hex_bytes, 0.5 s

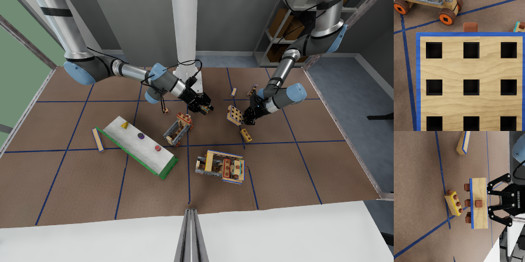R 87 540 370, 80 55 -26, 55 -83 -6, 58. L 313 653 382, -48 88 2, 22 10 97, 31. Camera 809, 4 91 42, 100 -5 0

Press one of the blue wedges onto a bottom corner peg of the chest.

7F88008048008008005779597EE8577EC85B817FF5
